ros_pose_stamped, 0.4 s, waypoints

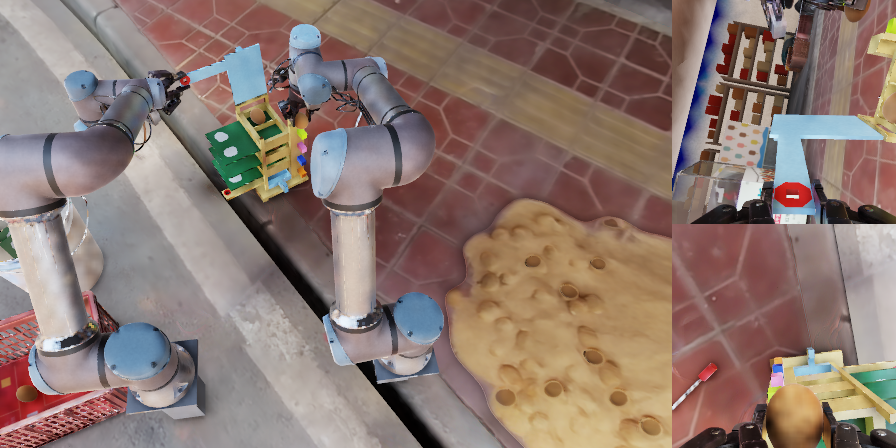R 679 -105 484, 7 4 -100, -31 95 2, 46. L 778 225 568, 64 -76 -4, -15 -8 -98, 33. Camera -335 -2 1546, 51 -13 -85, -14 -99 6
right_pose: {position: {x: 0.6788, y: -0.1045, z: 0.4842}, orientation: {x: -0.155, y: 0.987, z: 0.013, w: 0.036}}
right_gripper: {position: 0.0455}
left_pose: {position: {x: 0.7776, y: 0.2254, z: 0.5678}, orientation: {x: -0.304, y: 0.652, z: -0.670, w: 0.181}}
left_gripper: {position: 0.0334}

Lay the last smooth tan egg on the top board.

right_pose: {position: {x: 0.7236, y: -0.0144, z: 0.4783}, orientation: {x: -0.222, y: 0.974, z: 0.012, w: 0.048}}
right_gripper: {position: 0.0052}
left_pose: {position: {x: 0.7781, y: 0.2255, z: 0.5656}, orientation: {x: -0.304, y: 0.653, z: -0.670, w: 0.181}}
left_gripper: {position: 0.0004}
